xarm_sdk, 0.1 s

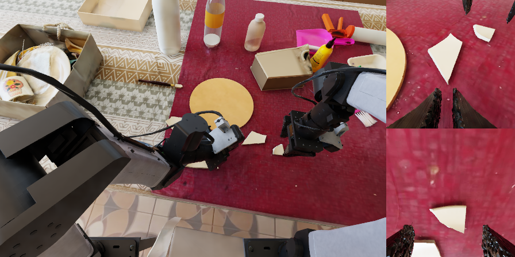R 269 -259 38, -3 13 -99, -99 10 4, 59. L 270 -112 32, 32 -83 -45, -93 -37 1, 13. Camera 54 3 551, 46 -1 -89, 1 -100 1
right.set_servo_cartesian([269.3, -258.9, 37.8, 177.5, 7.4, -96.2])
right.set_gripper_position(535)
left.set_servo_cartesian([270.0, -112.4, 31.5, 178.9, -62.9, -67.5])
left.set_gripper_position(114)

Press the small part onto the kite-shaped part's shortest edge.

right.set_servo_cartesian([266.4, -262.4, 36.3, 179.2, 9.6, -95.0])
right.set_gripper_position(549)
left.set_servo_cartesian([269.2, -109.7, 28.1, 178.0, -62.0, -66.3])
left.set_gripper_position(105)
